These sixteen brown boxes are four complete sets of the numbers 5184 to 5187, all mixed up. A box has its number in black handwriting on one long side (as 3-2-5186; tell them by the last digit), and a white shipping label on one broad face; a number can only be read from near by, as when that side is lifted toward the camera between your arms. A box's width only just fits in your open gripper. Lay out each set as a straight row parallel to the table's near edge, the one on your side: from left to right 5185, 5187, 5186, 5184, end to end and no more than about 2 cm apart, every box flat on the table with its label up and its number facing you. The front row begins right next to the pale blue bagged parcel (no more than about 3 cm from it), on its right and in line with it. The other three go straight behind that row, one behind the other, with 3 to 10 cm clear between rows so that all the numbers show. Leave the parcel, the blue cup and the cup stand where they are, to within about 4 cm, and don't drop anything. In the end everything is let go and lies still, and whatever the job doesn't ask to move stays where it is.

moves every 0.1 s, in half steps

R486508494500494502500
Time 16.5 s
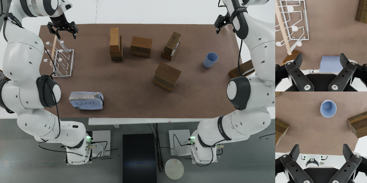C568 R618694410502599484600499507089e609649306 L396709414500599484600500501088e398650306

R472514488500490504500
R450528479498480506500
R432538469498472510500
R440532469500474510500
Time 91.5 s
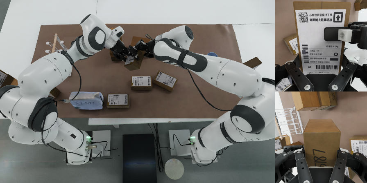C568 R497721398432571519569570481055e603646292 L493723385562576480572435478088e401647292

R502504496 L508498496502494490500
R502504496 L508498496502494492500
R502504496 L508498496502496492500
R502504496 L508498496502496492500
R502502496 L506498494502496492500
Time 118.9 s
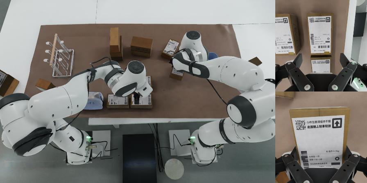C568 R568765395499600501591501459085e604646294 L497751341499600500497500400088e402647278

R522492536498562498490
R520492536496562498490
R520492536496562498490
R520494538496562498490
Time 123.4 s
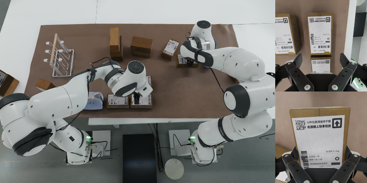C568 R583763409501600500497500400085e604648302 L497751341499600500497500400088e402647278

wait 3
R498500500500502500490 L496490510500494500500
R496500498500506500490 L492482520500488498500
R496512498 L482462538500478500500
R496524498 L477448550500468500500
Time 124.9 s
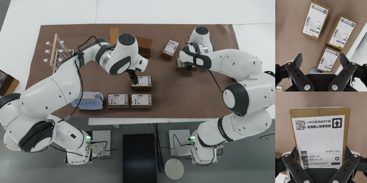C568 R583772407500600501495501400085e604648304 L488730363500600500540500409088e402647280

R496546514 L473444560500464502500
R496540514 L473450568500462500500
R496538512 L473458576500460500500
R496532512 L475466570500464502500
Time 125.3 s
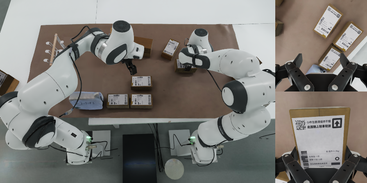C568 R583776407500600501495501400085e604649307 L484722373500600501558500418088e404647282

R496530512 L473474576498462502500
R496530512 L473480580498462502500
R496528512 L473486576498464500500
R496528512 L471492582498464500500
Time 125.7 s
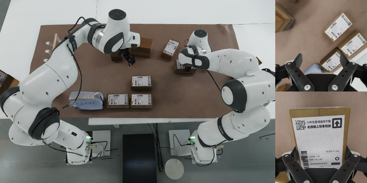C568 R583777407500600501495501400085e603649307 L479719385500600500572500431088e406647288

R496526512 L469496584498462502500
R496524512 L471498582500464502500
R496522512 L471500584500462502500
R498520512 L469502586500462502500
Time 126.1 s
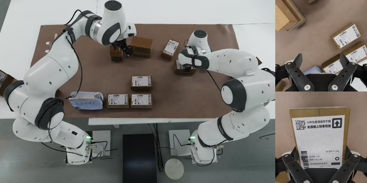C568 R583778407500600501495501400085e603649308 L474719397500600500584500446088e408648296

R498520512 L471504582498464502500
R498518512 L469506584498462500500
R498512512 L469508586498462500500
R498506510 L471508582500464500500
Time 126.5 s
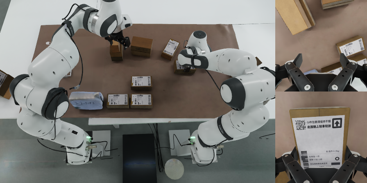C568 R583780408500600501495501400085e603650310 L469721410501600500593499463088e409650304

R498504510 L471510584500464502500
R498504506 L471512586500462502500
R500504502 L473512582500464502500
L473518584498464502500
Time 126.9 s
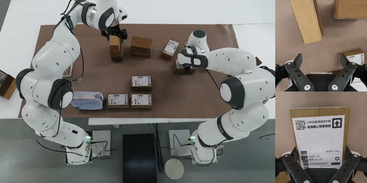C568 R582780409500600501494501400085e603650311 L464723422501600500598499481088e411653313

R500504498 L473520580498464502500
L479516568500470502500
L485520556500476502500
L489520544500482502500
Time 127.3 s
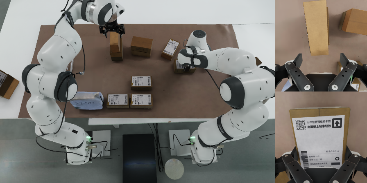C568 R582780409500600501494501400085e603650311 L460727432501600499600499496088e412657321

L490520534500484502500
L492512524500490502500
L496512518502492502500
L498512512
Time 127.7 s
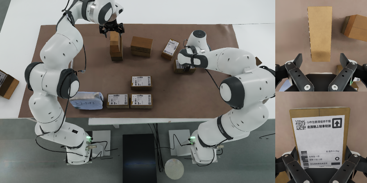C568 R582780409500600501494501400085e603650311 L459731435500600498600500502088e412659325

L498514510
L500514510
L500518510
L500520508
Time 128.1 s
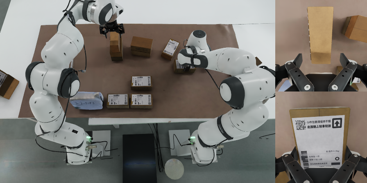C568 R582780409500600501495501400085e603650311 L459733435500600498600500502088e413660325

L500516506
L498512504
L498506502
L498504502
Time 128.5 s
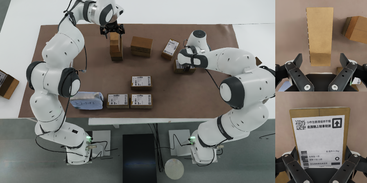C568 R582780409500600501495501400085e603650311 L459734436500600498600500502088e413660326

hold
hold
hold
L498500496
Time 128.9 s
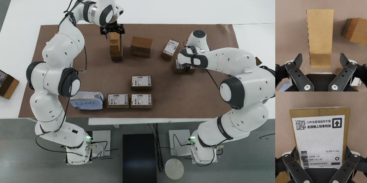C568 R582780409500600501495501400085e603650311 L459735437500600499600500503088e413660326

L498496494
L498494494
L498492492
L498494494
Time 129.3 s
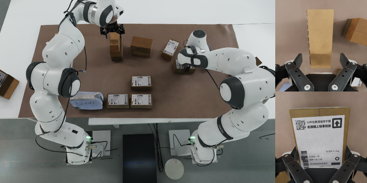C568 R582780409500600501495501400085e603650311 L459735437500600500600500503088e413660326

L498496494
hold
hold
hold
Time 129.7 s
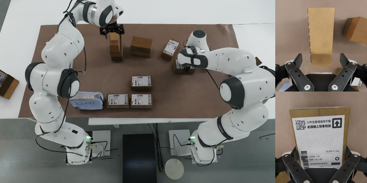C568 R582780409500600501495501400085e603650311 L459734436500600500600500503088e413659325

hold
hold
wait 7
R500500496498500500514
R500500494
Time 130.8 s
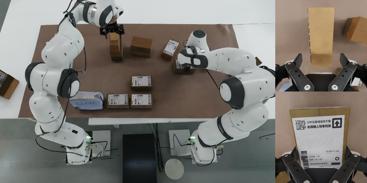C568 R582780409500600501495501400086e603650311 L459734436500600500600500503088e413659325

R500492492 L502516502
R502482490 L504534502
R500458492 L504550500
R502436490 L502560500
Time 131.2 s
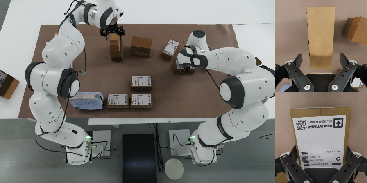C568 R582780409501600500494500400089e603650311 L459738436500600500600500503088e413659325

R502408488 L502558500
R502388486 L502550502
R502390482 L502538502
R502394480 L502524502
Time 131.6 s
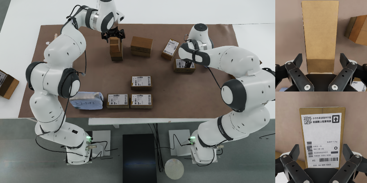C568 R582769411501600500494500400089e603649307 L459745435500600500600500502088e413660325

R500408476 L500514504
R500420476 L500508504
R498432476 L500506504
R498444476 L500506504
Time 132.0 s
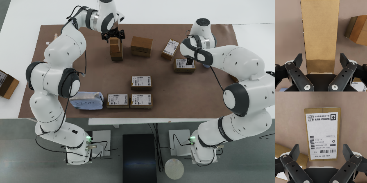C568 R583761411502600500494500400089e604648303 L459745435500600500600500502088e413660325

R498450476 L500506504
R498454476 L500506504
R496454476 L500506504
R496452476 L502504502
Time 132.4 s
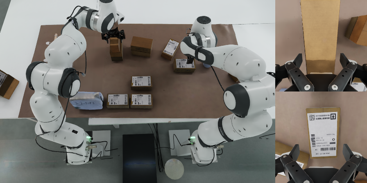C568 R583758412502600500494500400089e604648302 L459746436500600500600500503088e413660326

R496452476
R496454476
R496460474
R496466474
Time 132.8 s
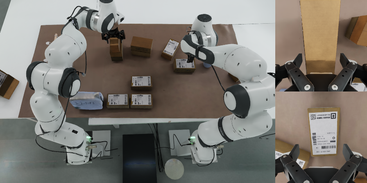C568 R583756412502600500494500400089e604648302 L459746436500600500600500503088e413660326

R496470472
R496472472
R496472472
R496472472
R496474474
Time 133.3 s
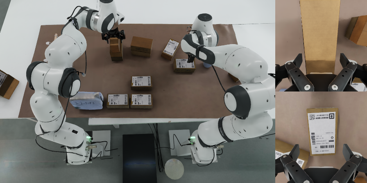C568 R583754411502600500494500400089e604647300 L459746436500600500600500503088e413660326

R496480480
R494492484
R496502488
R496508494
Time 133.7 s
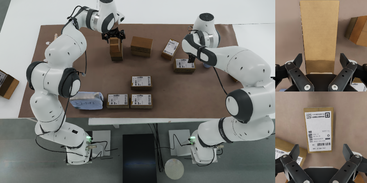C568 R583751408501600500493500400089e605647297 L459746436500600500600500503088e413660326

R498508500
R498506504
R500502508
R500502508
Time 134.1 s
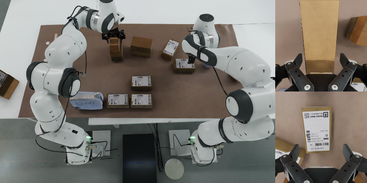C568 R582752408501600499494499400089e605647297 L459746436500600500600500503088e413660326

R500502510
R500502508
R500502508
R500502506
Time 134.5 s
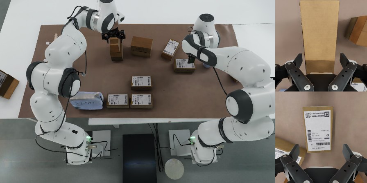C568 R582751408501600500495500400089e605647297 L459746436500600500600500503088e413660326

R502502504
R502504504
R500504502
R500504502
R500504502
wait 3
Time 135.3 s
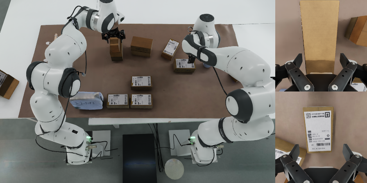C568 R582752408500600500495500400089e605647297 L459746436500600500600500503088e413660326

hold
hold
hold
hold
L500500502500498500460
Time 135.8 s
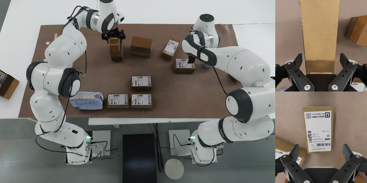C568 R583752409500600500494500400089e605647297 L459746436500600500600500503088e413660326

L500498502500498500460
L500498502500500500460
L500498502500500500460
L500500500500500500460
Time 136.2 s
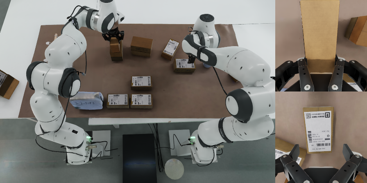C568 R583752409500600500494500400089e605647297 L459746436500600500600500503055e413660326

L498500500500500500460
L498488500500500500460
L500474500500500500460
R492492498498494502500 L502456494500508498490
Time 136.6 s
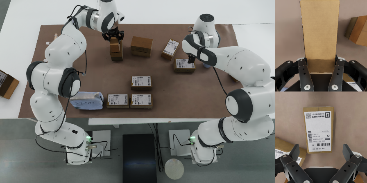C568 R582752409500600500495500400089e605647297 L459745436499600500600501503055e413660326

R486488494498488504500 L506442490502514498490
R476480486496480508500 L512442478502528496490
R466474478494472510500 L516444466504540494490
R458464469492462512500 L515452454504550492490
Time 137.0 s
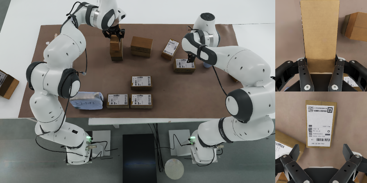C568 R579750409496600499506500400089e605647297 L462738435500600501600500491055e413659325

R452456461490456514500 L515458444506556490490
R447448455490452518500 L515466436506558490490
R447444453492452520500 L517470432506558488490
R447442451494450520500 L517472432508558488490
